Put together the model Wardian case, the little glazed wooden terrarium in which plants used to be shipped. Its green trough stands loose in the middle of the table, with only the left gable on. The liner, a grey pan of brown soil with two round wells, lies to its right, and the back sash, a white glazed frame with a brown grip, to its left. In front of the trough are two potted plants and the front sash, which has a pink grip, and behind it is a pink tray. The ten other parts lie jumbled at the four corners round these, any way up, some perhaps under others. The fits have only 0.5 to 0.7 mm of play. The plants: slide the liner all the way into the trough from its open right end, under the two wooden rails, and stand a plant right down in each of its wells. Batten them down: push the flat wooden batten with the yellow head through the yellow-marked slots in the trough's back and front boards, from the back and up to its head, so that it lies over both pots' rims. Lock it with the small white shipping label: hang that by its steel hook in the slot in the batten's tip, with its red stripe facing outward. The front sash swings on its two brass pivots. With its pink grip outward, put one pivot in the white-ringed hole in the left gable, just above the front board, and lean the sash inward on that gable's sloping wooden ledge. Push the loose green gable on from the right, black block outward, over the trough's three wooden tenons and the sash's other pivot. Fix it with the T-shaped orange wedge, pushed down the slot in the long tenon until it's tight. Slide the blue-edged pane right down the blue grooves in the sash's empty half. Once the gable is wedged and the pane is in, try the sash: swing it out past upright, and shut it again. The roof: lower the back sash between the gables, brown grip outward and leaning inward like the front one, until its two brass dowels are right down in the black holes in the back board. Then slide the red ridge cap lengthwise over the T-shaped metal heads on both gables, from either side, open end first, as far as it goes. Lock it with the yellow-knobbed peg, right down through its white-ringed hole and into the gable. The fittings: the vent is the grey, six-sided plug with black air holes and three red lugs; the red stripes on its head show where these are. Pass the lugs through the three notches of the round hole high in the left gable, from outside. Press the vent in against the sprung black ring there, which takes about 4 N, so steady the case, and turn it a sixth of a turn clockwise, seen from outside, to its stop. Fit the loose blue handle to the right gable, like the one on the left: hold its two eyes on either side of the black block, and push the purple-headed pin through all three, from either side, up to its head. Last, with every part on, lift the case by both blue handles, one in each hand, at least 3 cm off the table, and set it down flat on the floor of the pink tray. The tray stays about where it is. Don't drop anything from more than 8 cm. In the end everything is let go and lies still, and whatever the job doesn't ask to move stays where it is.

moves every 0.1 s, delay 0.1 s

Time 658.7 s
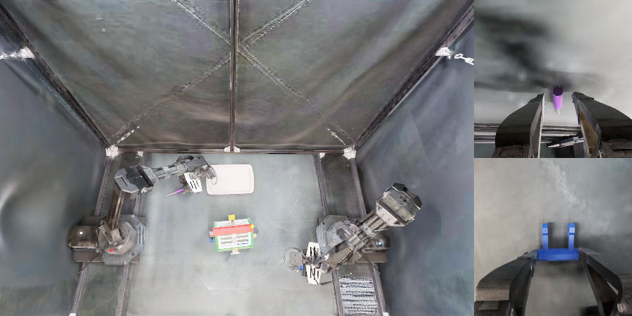C564 R570812275475597505516499599045 L439810356455587480540500408031

hold
hold
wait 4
L500499499500500500469
L500499500500500500469
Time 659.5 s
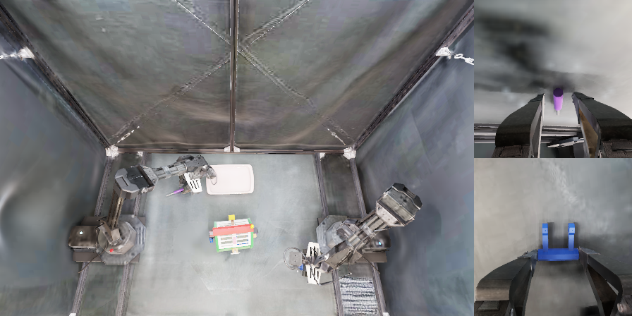C564 R570812275475597505516499599045 L439810356455587480540500408018

L500500500500500500483
L500500500500500500491
L500500499500500500491
L500500500500500500491
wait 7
R499491500 L500490500
R499482500 L501481500
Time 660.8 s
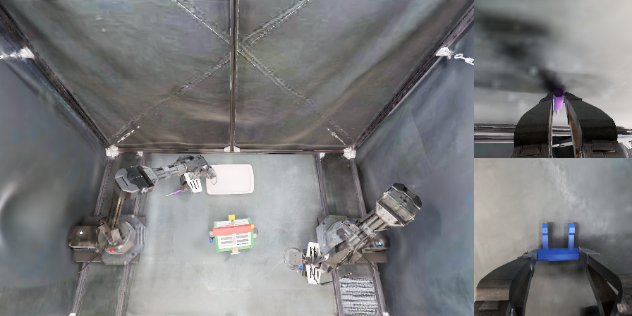C564 R570812275475597505516499599045 L439810356455587480540500408010

R491479502499498500490 L513473500502495497491
R483480502497497500490 L527468503504490494491
R476483506496496500490 L537471502505486492491
R474485507496496501490 L542475501505485490491
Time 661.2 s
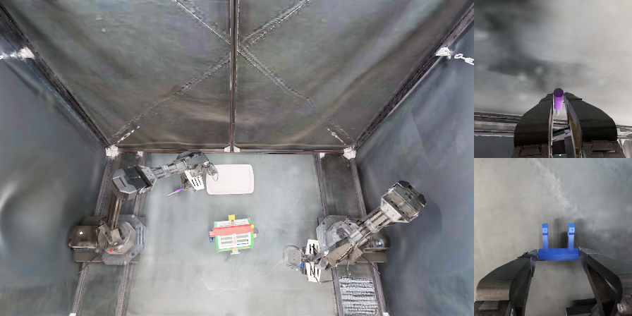C564 R568807277477597504512498599045 L443803356458588477548500412010

R478488505496498501490 L534482501504489492491
R475487507496497503490 L536484499502489492491
R469485512496494504490 L541485498502487491491
R472487511497496504490 L535490497501490493491
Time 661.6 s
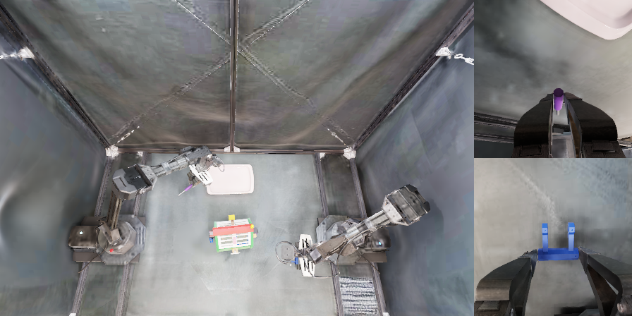C564 R560803281477597499504502600045 L455797357472592474565499424010

R471487515497497505490 L536491496501490493491
R469486518498495507490 L539490496501488493491
R470487519498497507490 L536490496501489493491
R471487522499497507490 L535490495500490493491
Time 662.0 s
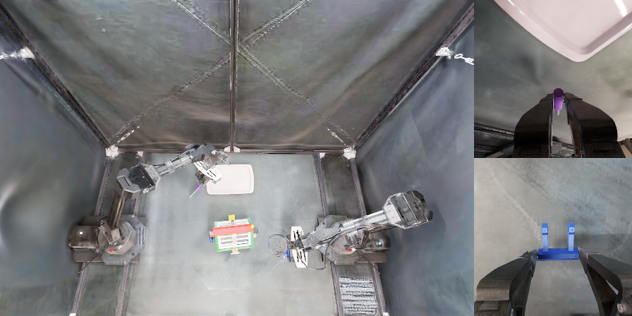C564 R552800288472596497499503600045 L465794357482594472576495435010

R470486525500496508490 L536490495499489493491
R468485529500497509490 L537490495499489493491
R469485531501498509490 L539489494498488492491
R471485533502498509490 L542488494498487492491
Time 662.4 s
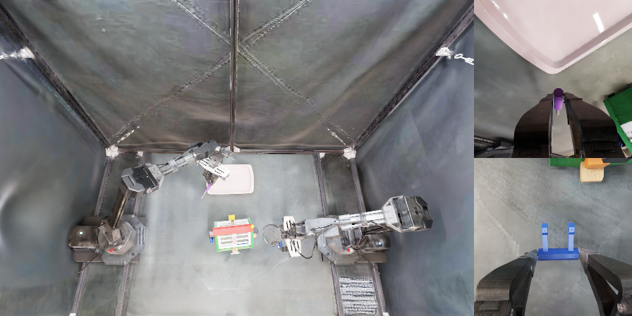C564 R545797296466594496493502600045 L474793357492595469584490447010

R474486529502499508490 L537489494498489493491
R474489520502499507490 L539488493497488492491
R473492512502500505490 L543487491496486491491
R477493506501500504490 L536487493497490492491
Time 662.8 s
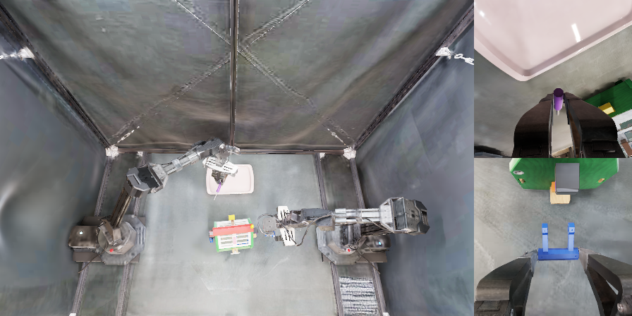C564 R537795305460592498491498600045 L487790357506593465592481466010

R485494503500500503490 L537487491496490493491
R490494502500500503490 L541485490495487492491
R492493502500500503490 L533487491496490493491
R492494502 L535487488495490493491
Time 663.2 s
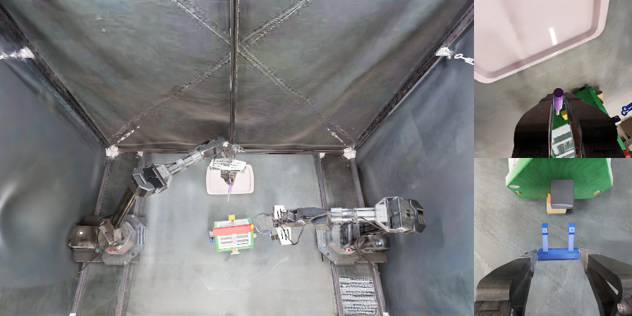C564 R535795306460591498491498600045 L496788355517591462595475481010

R492494501 L541486486493488492491
R492494501 L533488488495491493491
R494495501 L532491480495493493491
R497497501 L534493473494492493491
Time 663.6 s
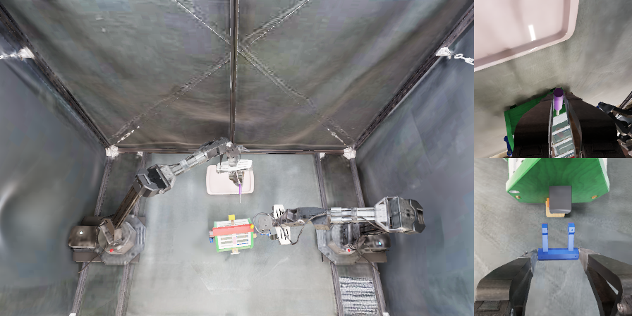C564 R534794306458591498491498600045 L505786353528587459595468497010

L533494471493492494491
L525498467495495495491
L517501468497498497491
L512500471498499497491
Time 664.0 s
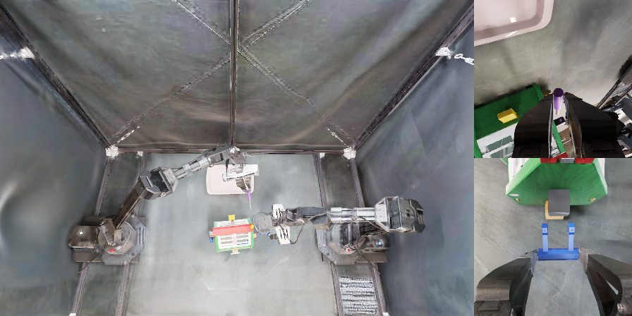C564 R533794306458591498491498600045 L514788345535582456593465509010

L511494474499500497491
L508490478500500496491
L506488482501500496491
L505486484501501496491
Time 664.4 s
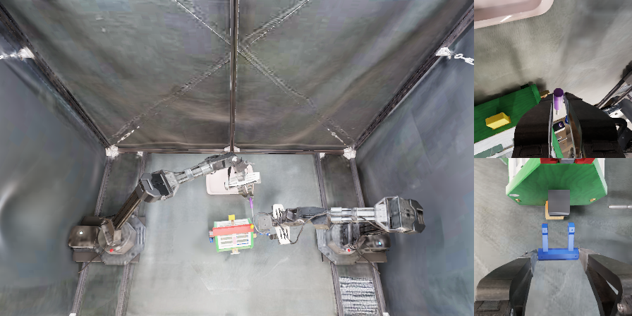C564 R533794306458591498491498600045 L516791338536582455593465511010

L505486486501501497491
L505487485501501497491
L505487486501501497491
L504488485501501497491
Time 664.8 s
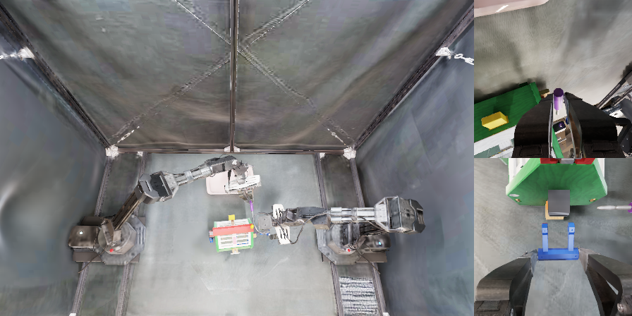C564 R533794306458591498491498600045 L516792336536582455593465511010

L505487488501501496491
L505485491501501496491
L504485493501501497491
L504484494501502496491
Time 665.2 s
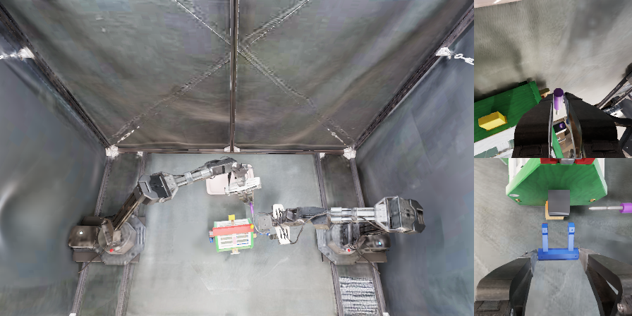C564 R533794306458591498491498600045 L516793334536582455593465512010

L504485493501502497491
L504485493501502497491
L504488494501502497491
L503492497
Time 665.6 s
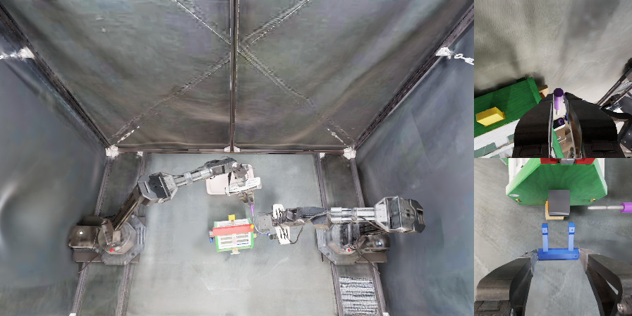C564 R533794306458591498491498600045 L517790333537581455593464511010

L502495500
L501497501
L501498501
L501498501
